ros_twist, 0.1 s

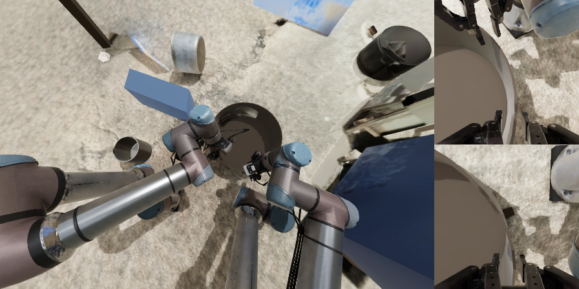R 213 -174 175, -7 26 -96, -99 8 9, 30. L 266 -22 183, -28 -24 -93, -82 56 10, 30. Camera 152 -31 837, 25 5 -97, 6 -100 -4

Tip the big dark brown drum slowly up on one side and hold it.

right_twist: {linear: {x: -0.007, y: 0.007, z: -0.039}, angular: {x: 0.03, y: -0.11, z: 0.01}}
right_gripper: {position: 0.030}
left_twist: {linear: {x: -0.007, y: 0.006, z: -0.042}, angular: {x: 0.00, y: -0.13, z: -0.05}}
left_gripper: {position: 0.030}
